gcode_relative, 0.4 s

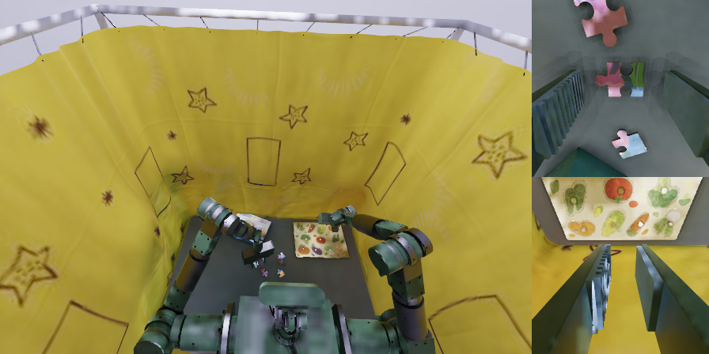R 486 -261 228, 42 -1 -91, 0 100 0, 18. L 355 95 29, 1 1 -100, -40 92 0, 57. Camera -117 74 1147, 70 0 -71, 2 -100 3

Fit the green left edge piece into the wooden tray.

T1 G91 G1 X0.0 Y0.0 Z0.0 A0.0 B0.0 C0.0 S18.3
T2 G91 G1 X-0.5 Y1.0 Z-9.9 A0.2 B0.7 C0.1 S49.2
